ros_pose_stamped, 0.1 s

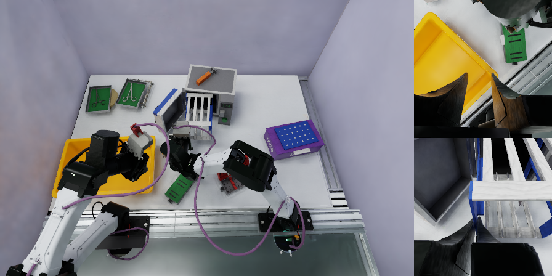R 354 77 95, 99 -7 -13, -7 -100 2, 3. L 160 207 202, 50 -50 -71, -71 -71 -1, 35. Camera -168 7 956, 49 -2 -87, -3 -100 1
right_pose: {position: {x: 0.3536, y: 0.0769, z: 0.0947}, orientation: {x: 0.750, y: -0.022, z: 0.660, w: 0.030}}
right_gripper: {position: 0.0031}
left_pose: {position: {x: 0.1597, y: 0.2065, z: 0.2021}, orientation: {x: 0.853, y: -0.355, z: 0.355, w: 0.143}}
left_gripper: {position: 0.0354}

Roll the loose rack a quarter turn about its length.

right_pose: {position: {x: 0.3469, y: 0.0727, z: 0.0991}, orientation: {x: 0.764, y: -0.025, z: 0.644, w: 0.031}}
right_gripper: {position: 0.0000}
left_pose: {position: {x: 0.1599, y: 0.2065, z: 0.2022}, orientation: {x: 0.853, y: -0.356, z: 0.355, w: 0.143}}
left_gripper: {position: 0.0362}
